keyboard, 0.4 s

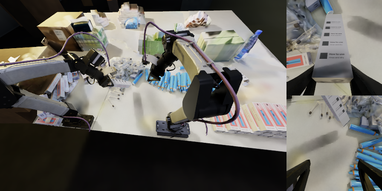R 24 411 396, -55 83 12, 24 2 97, 76. L -246 496 418, 34 91 23, 53 1 -85, 49. Camera 656, -4 85 53, 100 5 0

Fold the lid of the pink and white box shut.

R> a14 f5 s1 q6 j1 x1 L> d13 r1 s1 e10 x1
